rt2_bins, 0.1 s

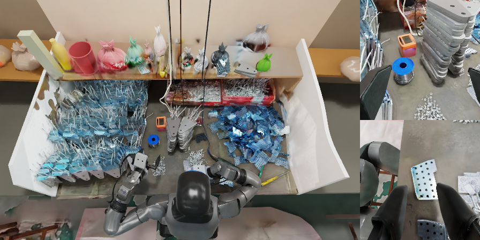R 140 -15 80, -17 67 -72, 98 14 -10, 30. L 224 195 199, 89 -31 -33, -32 -95 2, 82. Camera -107 45 1157, 47 2 -88, 4 -100 0

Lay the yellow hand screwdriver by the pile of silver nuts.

0 131 126 130 130 135 117 154 128 128 128 128 128 128 0
